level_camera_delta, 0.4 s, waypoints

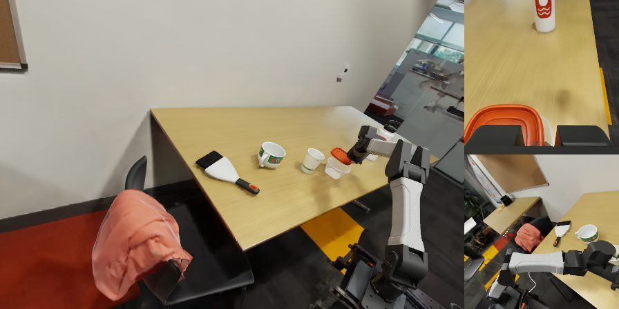R 781 516 959, 57 53 63, 69 10 -72, 6. Camera 645, 17 55 82, 96 -29 0

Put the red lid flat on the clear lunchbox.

R509528493494501501494
